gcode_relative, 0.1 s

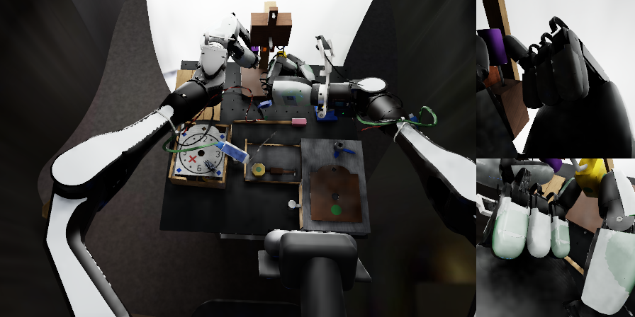R 637 5 124, 79 21 -58, 30 -95 5, 21, tips 40 94 67, 43 51 75, 23 76 1, 39 72 -12, 53 71 -25. L 649 75 135, 32 -89 -34, 94 34 0, 18, tips 34 -94 74, 36 -54 81, 15 -76 10, 30 -76 -4, 44 -76 -15. Camera 114 81 784, 36 2 -93, 6 -100 0

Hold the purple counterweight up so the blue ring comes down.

T1 G91 G1 X1.4 Y0.1 Z-0.4 A0.1 B0.1 C-0.2 S0.0
T2 G91 G1 X0.0 Y0.0 Z0.0 A0.0 B0.0 C0.0 S0.0
